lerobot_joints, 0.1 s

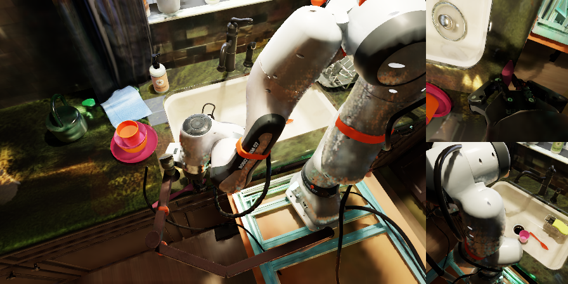R joints 47 3 28 -156 0 165 -34, 97 416 14, -2 11 -99, -95 -31 -2, 30. Camera -244 431 825, 52 -13 -84, -25 -97 0
{"j1.pos": 46.9, "j2.pos": 3.5, "j3.pos": 28.3, "j4.pos": -156.0, "j5.pos": 0.4, "j6.pos": 165.1, "j7.pos": -34.4, "grip.pos": 33}

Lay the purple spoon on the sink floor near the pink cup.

{"j1.pos": 46.4, "j2.pos": 4.3, "j3.pos": 28.6, "j4.pos": -155.3, "j5.pos": 1.1, "j6.pos": 165.0, "j7.pos": -35.8, "grip.pos": 0}
